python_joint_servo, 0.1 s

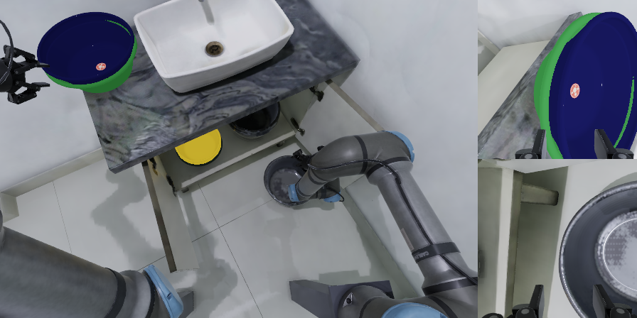R joints -87 -193 -76 27 106 64, 629 -339 -505, 44 27 -86, -73 -45 -52, 48. L joints -50 -112 -102 -35 53 -32, 690 498 176, 62 -26 -74, 67 -31 68, 47. Camera 155 4 752, 38 -4 -93, -9 -100 0
right.servo_j([-1.524, -3.376, -1.326, 0.479, 1.850, 1.121])
right.gripper.move(0.048)
left.servo_j([-0.879, -1.952, -1.789, -0.609, 0.926, -0.567])
left.gripper.move(0.047)

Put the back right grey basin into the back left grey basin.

right.servo_j([-1.607, -3.480, -1.334, 0.558, 1.921, 1.024])
left.gripper.move(0.048)
